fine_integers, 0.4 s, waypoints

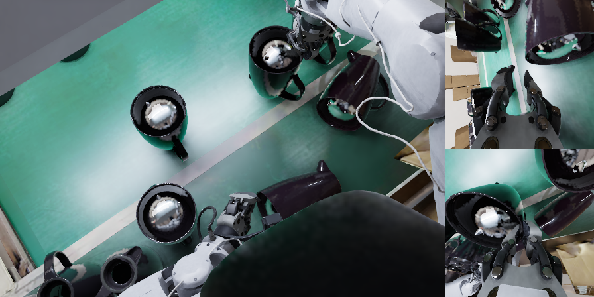R 538 -348 210, 0 4 -100, -32 -95 -4, 3. L 291 -82 136, 46 -71 -53, -69 10 -72, 17. Camera 184 38 1045, 26 -13 -96, -45 -89 0
53841,-34809,20986,-30578,5081,47,343,29077,-8239,13585,-14581,23218,-15186,1724

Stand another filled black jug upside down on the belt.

55540,-34844,20447,-29399,9537,-101,0,28721,-8472,13160,-14316,23361,-15289,1872
